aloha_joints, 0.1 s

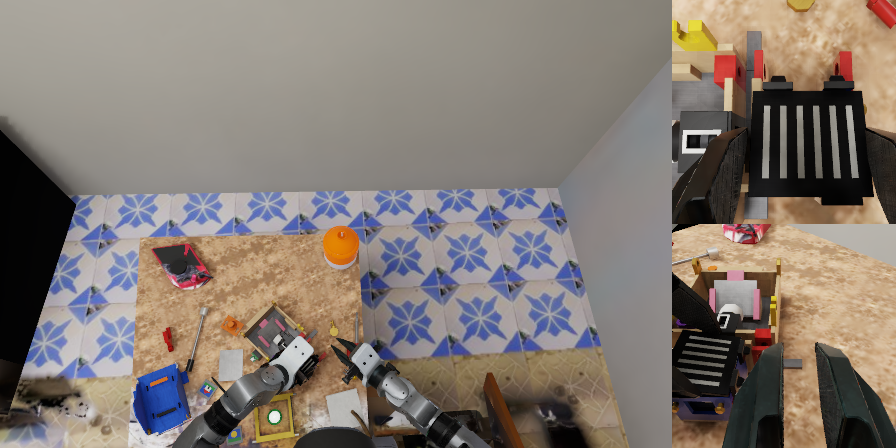R joints -19 -41 44 -10 37 2 2, 284 -12 106, 65 72 -25, 74 -67 -1, 14. L joints -30 43 -29 -25 -54 71 7, 262 65 58, 41 -40 -82, -70 -71 0, 54. Camera 73 13 1146, 44 -3 -90, -3 -100 2
[-0.527, 0.745, -0.499, -0.444, -0.939, 1.245, 0.131, 0.66, -0.333, -0.721, 0.768, -0.182, 0.641, 0.027, 0.032, 0.17]

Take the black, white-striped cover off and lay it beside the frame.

[-0.519, 0.757, -0.494, -0.450, -0.941, 1.241, 0.123, 0.17, -0.333, -0.721, 0.768, -0.182, 0.641, 0.027, 0.032, 0.16]
